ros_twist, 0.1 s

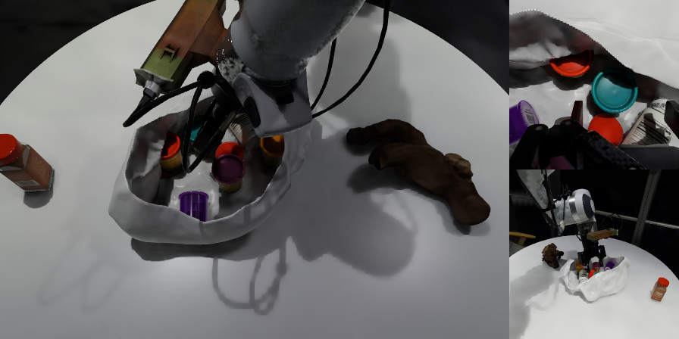R 679 -16 82, -17 -38 -91, -93 35 3, 77. Camera 1008 52 563, -46 0 -89, -1 100 0

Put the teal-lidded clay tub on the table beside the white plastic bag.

twist: {linear: {x: -0.010, y: -0.026, z: -0.060}, angular: {x: 0.00, y: 0.00, z: 0.00}}
gripper: {position: 0.077}
